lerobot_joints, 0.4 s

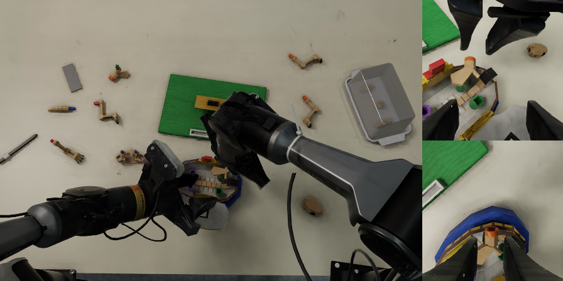R joints 49 106 -73 -2 60 99, 233 -39 97, 1 -1 -100, -77 -64 0, 24. L joints -44 83 -21 54 -27 -59, 173 22 109, 26 -75 -61, -76 -55 35, 58. Camera 7 -7 865, 33 1 -94, 0 -100 -1
{"right_j1.pos": 48.9, "right_j2.pos": 105.6, "right_j3.pos": -72.5, "right_j4.pos": -2.3, "right_j5.pos": 60.2, "right_j6.pos": 99.3, "right_grip.pos": 24, "left_j1.pos": -43.9, "left_j2.pos": 83.3, "left_j3.pos": -21.4, "left_j4.pos": 53.5, "left_j5.pos": -26.8, "left_j6.pos": -59.4, "left_grip.pos": 58}

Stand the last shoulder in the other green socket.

{"right_j1.pos": 36.6, "right_j2.pos": 94.5, "right_j3.pos": -65.3, "right_j4.pos": -2.1, "right_j5.pos": 58.8, "right_j6.pos": 75.9, "right_grip.pos": 25, "left_j1.pos": -36.3, "left_j2.pos": 90.4, "left_j3.pos": -25.8, "left_j4.pos": 36.2, "left_j5.pos": -29.9, "left_j6.pos": -43.3, "left_grip.pos": 41}
